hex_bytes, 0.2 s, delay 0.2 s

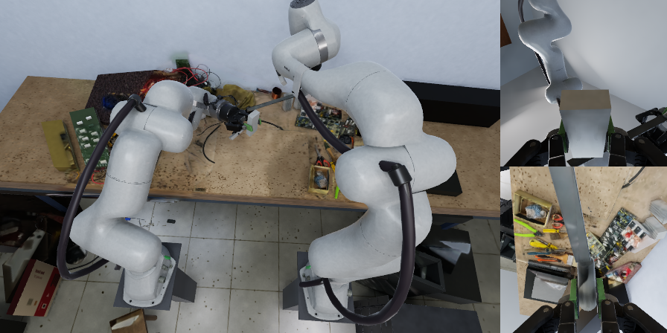R 245 728 735, 29 96 4, -27 4 96, 23. L 35 824 647, 71 -31 -64, 68 4 73, 42. Camera 1109, 2 87 49, 100 -2 0

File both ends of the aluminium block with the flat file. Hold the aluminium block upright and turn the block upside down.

82181A89C7F57CA7F7FF9800800800800800800F9F
